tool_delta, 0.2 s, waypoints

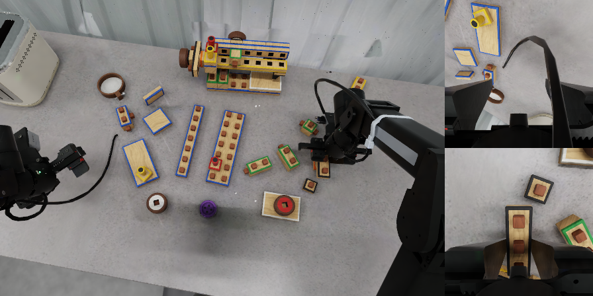R 271 709 250, -1 100 0, -100 -1 10, 31. L -319 577 173, 5 91 40, -84 25 -48, 70. Camera 757, 0 93 37, 100 0 0

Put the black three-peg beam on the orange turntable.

R502499505500501500469 L500501500500500500501
